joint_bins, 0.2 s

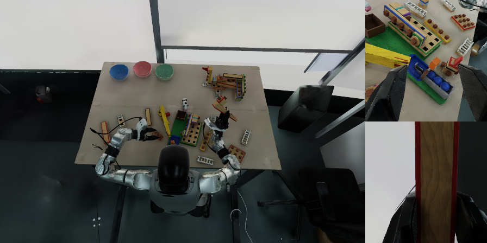R joints -40 -47 39 6 -12 23 -74, 364 -235 284, 52 -19 83, -85 -20 49, 31. L joints -29 82 -12 -10 -74 39 -51, 269 123 171, 28 -87 -40, -85 -42 31, 52. Camera -180 -18 1139, 48 0 -88, 4 -100 2

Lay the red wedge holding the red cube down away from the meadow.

125 122 141 128 108 126 127 0 124 123 126 132 129 126 120 164
